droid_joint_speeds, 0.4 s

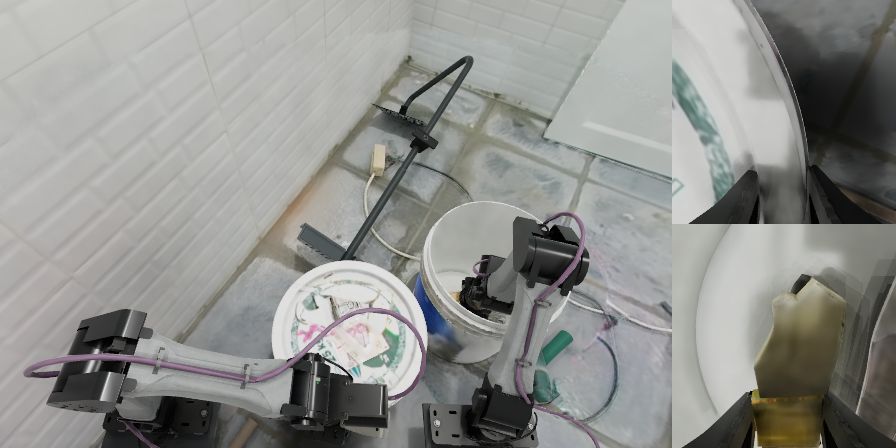R joints -13 137 42 28 -1 84, 341 -385 41, 39 -7 -92, -91 11 -40, 32. L joints -92 98 68 -50 -6 8, 9 -31 289, 10 -18 -98, -98 15 -13, 24. Camera -108 -19 1077, 55 1 -84, 4 -100 2

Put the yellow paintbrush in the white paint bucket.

[0.00, 0.00, 0.00, 0.01, 0.00, 0.01, 0.50, 0.00, 0.00, 0.00, 0.00, 0.00, 0.00, 1.00]
